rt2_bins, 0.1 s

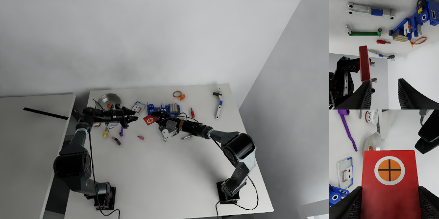R 334 40 203, 48 83 -26, 4 28 96, 62. L 328 151 235, 31 -76 -57, 92 39 -2, 33. Camera -187 15 1029, 57 -2 -82, -4 -100 -1

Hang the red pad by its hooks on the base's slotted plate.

0 128 128 128 128 128 128 199 128 128 128 128 128 128 169
